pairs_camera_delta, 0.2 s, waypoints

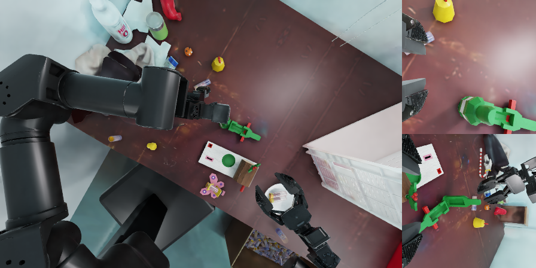R 226 158 608, -50 -75 44, 82 -57 -3, 69. L 20 -125 668, 34 -25 91, -11 95 30, 37. Camera 778, 0 5 -100

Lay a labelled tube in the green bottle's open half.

R: position x=-2 y=-3 z=-6 rotation rx=+0.2 ry=+0.1 rz=-0.4 grip=-1 | L: position x=-6 y=-49 z=+4 rotation rx=-7.6 ry=-0.4 rz=-18.0 grip=+2
